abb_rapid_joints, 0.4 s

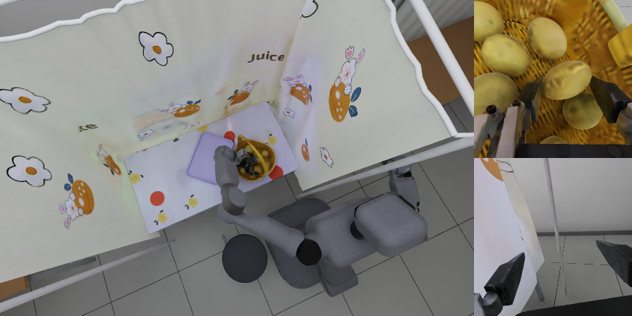R joints -98 64 74 135 40 -34 -24, 418 -328 233, 93 26 -26, 27 -96 0, 88. L joints 138 53 -66 -68 -69 -15 73, 435 201 42, -37 -54 -75, -93 24 28, 55. Camera 233 404 1470, 22 -8 -97, -40 -92 -1
T_ROB_R: MoveAbsJ [-98.4,64.3,73.7,135.3,39.6,-34.1,-24.3], vmax, fine, tool0;
T_ROB_R: g_MoveTo 88.2;
T_ROB_L: MoveAbsJ [137.6,53.5,-65.7,-68.3,-69.5,-14.7,72.9], vmax, fine, tool0;
T_ROB_L: g_MoveTo 54.6;

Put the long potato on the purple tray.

T_ROB_L: MoveAbsJ [134.0,45.6,-66.6,-63.7,-78.1,-7.8,72.8], vmax, fine, tool0;
T_ROB_L: g_MoveTo 13.2;
